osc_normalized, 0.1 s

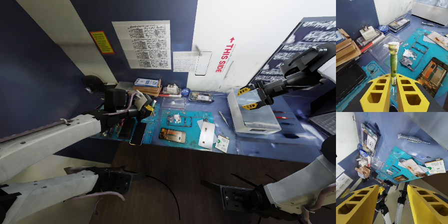R 388 -295 191, 12 59 -80, -84 -38 -40, 49. L 347 151 129, 53 -63 -57, -77 -64 0, 7. Camera 76 5 554, 52 10 -85, 10 -99 -5

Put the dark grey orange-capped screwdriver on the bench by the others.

[-0.014, 0.081, 0.010, 0.050, -0.004, 0.048, -0.07, 0.007, -0.062, 0.004, -0.015, -0.072, -0.078, 1.00]
